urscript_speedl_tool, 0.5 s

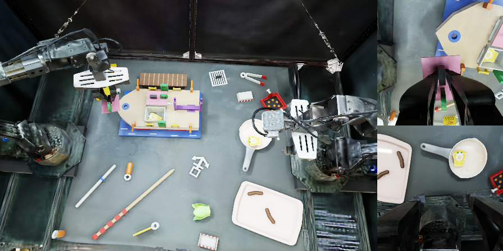R 269 665 207, -17 99 2, 5 -1 100, 57. L -252 716 360, -5 100 -5, 98 6 21, 9. Camera 899, 0 94 35, 100 0 0

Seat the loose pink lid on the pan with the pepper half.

speedl(in_tool([0.000, 0.000, 0.000, 0.00, 0.00, 0.00]), a=5) # right
rq_move(20) # right
speedl(in_tool([-0.007, 0.049, -0.015, 0.09, 0.08, -0.72]), a=5) # left
rq_move(255) # left
